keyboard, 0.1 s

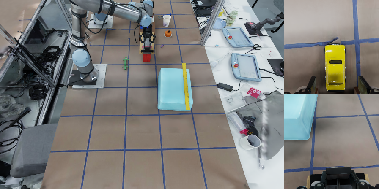R 33 853 933, -1 76 -65, -100 0 1, 40. L 43 918 1543, 0 100 0, 100 0 -6, 70. Camera 997, -1 87 49, 100 1 0

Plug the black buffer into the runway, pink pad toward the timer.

R> f2 x40
